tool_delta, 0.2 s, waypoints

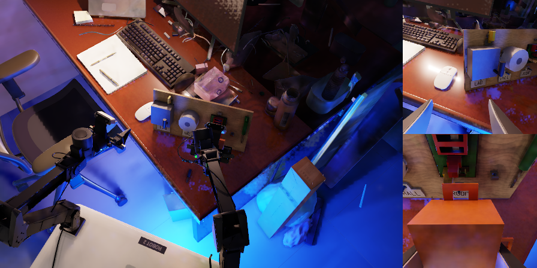R 42 1125 602, 16 80 58, 96 0 -27, 72. L -293 1063 658, 56 31 77, 82 -12 -56, 65. Camera 1244, 0 86 51, 100 0 0

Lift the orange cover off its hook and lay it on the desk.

R473506503500476500459 L500500500500500500501
